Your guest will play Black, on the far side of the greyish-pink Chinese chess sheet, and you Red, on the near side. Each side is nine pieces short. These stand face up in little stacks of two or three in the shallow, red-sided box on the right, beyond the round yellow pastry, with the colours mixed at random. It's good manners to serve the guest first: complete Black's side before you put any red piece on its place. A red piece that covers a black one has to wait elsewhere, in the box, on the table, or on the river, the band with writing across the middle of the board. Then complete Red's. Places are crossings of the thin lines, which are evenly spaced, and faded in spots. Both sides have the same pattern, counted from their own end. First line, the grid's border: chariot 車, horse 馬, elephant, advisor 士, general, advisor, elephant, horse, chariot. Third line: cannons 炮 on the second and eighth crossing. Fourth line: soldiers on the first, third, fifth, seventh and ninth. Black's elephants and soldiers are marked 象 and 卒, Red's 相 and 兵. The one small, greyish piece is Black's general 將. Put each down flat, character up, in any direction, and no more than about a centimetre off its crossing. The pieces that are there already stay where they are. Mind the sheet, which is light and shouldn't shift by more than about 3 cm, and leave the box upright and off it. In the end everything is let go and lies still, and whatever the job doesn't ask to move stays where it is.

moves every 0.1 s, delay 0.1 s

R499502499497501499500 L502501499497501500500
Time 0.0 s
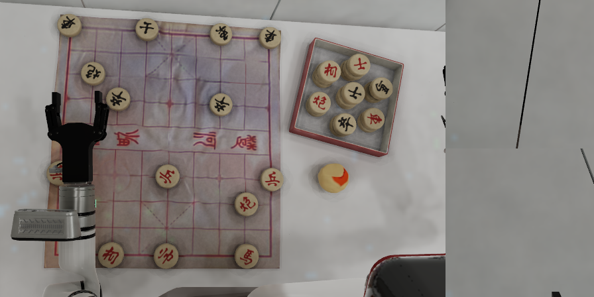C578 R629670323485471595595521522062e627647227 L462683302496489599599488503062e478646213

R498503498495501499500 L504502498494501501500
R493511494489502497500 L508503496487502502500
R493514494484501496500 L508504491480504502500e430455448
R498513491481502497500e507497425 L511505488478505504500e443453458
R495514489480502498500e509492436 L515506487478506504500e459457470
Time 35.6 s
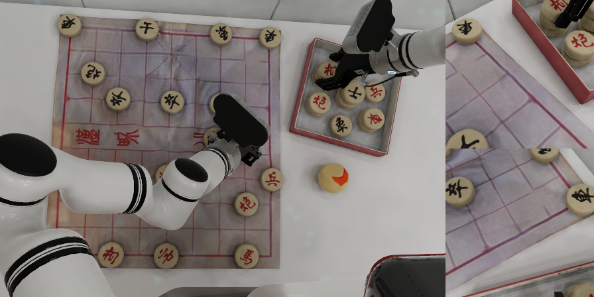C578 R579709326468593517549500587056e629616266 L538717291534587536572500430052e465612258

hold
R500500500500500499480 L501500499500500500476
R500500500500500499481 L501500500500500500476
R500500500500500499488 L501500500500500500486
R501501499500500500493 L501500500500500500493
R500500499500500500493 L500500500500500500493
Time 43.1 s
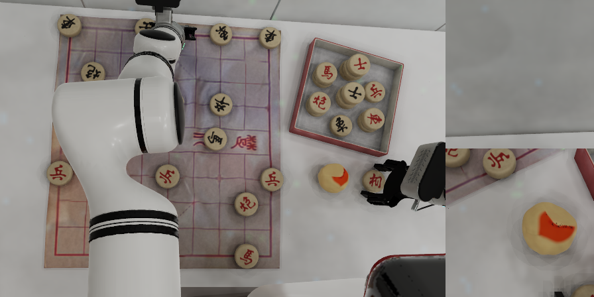C578 R603716271468593517549501587056e667620223 L502713347504587549600499492041e493599272

R501489502 L497486502
R501489502 L496483501
R500487504500501499500 L496483500
R499484505500503499500 L496485497
R494484510501506500500 L495489487502500501500
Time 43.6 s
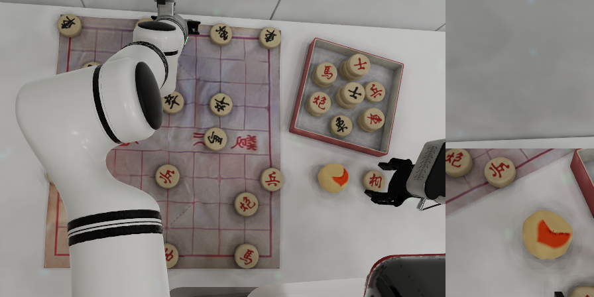C578 R603710271469593517551501586056e667618224 L503707347505587549600498492041e486593272

R492486513501509499500 L495490480503501501500
R488488514501512500500 L491495472504502503500
R486489514501514500500e484522505 L493496469504502502500
R491494509500509500500e488517502 L496499479
R489495508500509501500 L495500481503501501500
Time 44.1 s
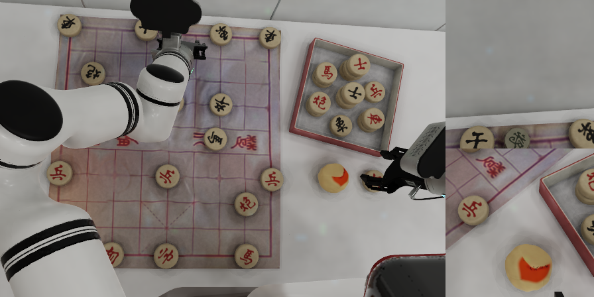C578 R599704277474594524567500574056e663623226 L506703334508584553599499488041e468595266

R491495511500515500500 L503499473504502500500
R490495509501510500500 L501503475e488507491
R490496509501510500500 L498501479502501501500
R491496511501515500500 L503499473504502501500
R490496509501509500500 L503502476
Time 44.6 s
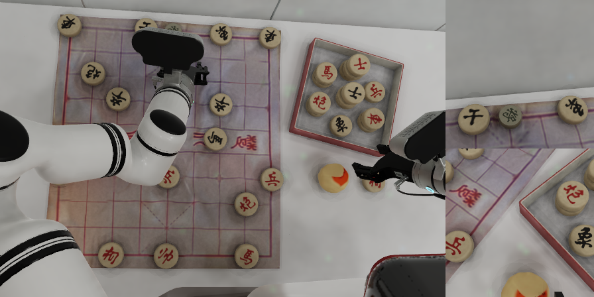C578 R596702281480594529583500556056e656630229 L508703322509581557599500484041e461600260

R490497508501509500500 L502504477502501500500
R491498510500515500500 L505503472504503499500
R491498507500510500500 L505505475502502499500
R491498507501510500500e479513503 L502506476502501500500
R492500509501515500500e473515504 L505506471504502500500
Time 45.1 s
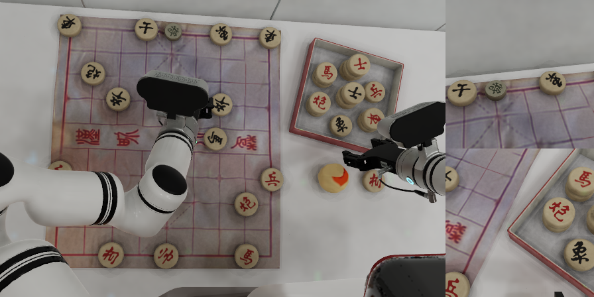C578 R592702285487594533593500537056e647636233 L511704310512578561598500480041e457608253

R491500506500510501500 L505507476
R492499506500510500500 L504505479502502499500
R494500509500516500500 L505505475503503499500
R490501509501517501500 L506510469502503498500
R491501508501518500500e480501516 L507507473504503498500
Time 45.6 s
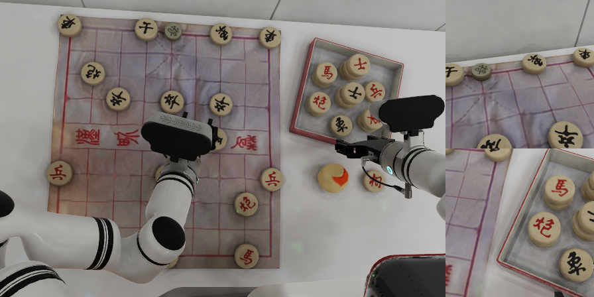C578 R589702288496594535599500511056e635641235 L514707297517575564597500475041e454617245

R492502506500518500500e482497519 L505507475504502499500
R493501507500515499500 L505506478503502499500
R495501504500508500500 L502503488e500506492
R494501503501508500500 L501502490502501499500
R497503503501512500500e493494514 L501501489503502499500
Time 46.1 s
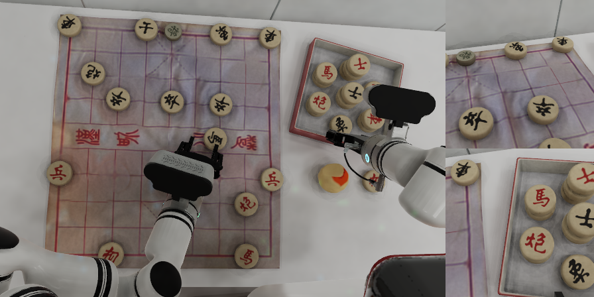C578 R587704291506594535599500483056e626642240 L517710286521571567595500470041e454624236

R495501502500508500500e498491517 L501503489
R500500504500504499500 L501502493502501500500
R501501503500505500500 L501501493
R499502501500505500500 L501502491
R498501501e503490514 L500500495
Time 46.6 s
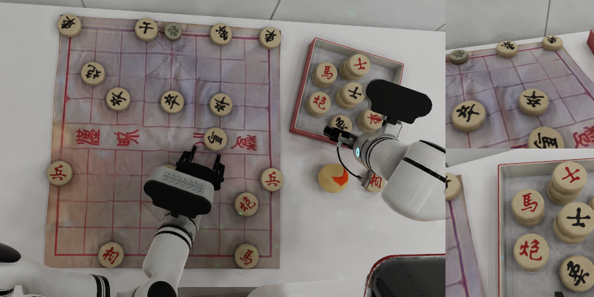C578 R586705292511594533595500470056e624640244 L518711282524569569595500468041e453626232

R498501501e507487517 L500501495
R502500504501500499500 L500501495
R502501503 L501501493501500500500
R500501502e505491511 L500500495
Re505491511 L499501498
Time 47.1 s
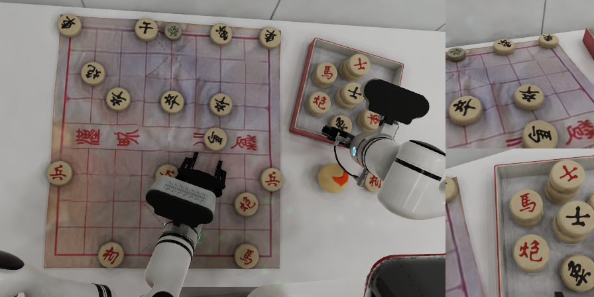C578 R585706291512594533594500467056e625637248 L519711279524568569594500467041e454627230

R502498503
hold
hold
hold
hold
R503503507 L503498508500500500516
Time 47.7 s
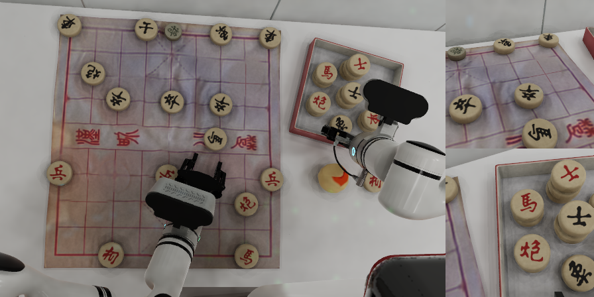C578 R585706292512594533594500467056e626635251 L519712279524568569595500467041e454628230

R506507513 L506497517500500500516
R507510516 L510497522500501499510
R506510514e506491508 L510500521
R504508510e505491509 L508500516
R504507508 L507503512
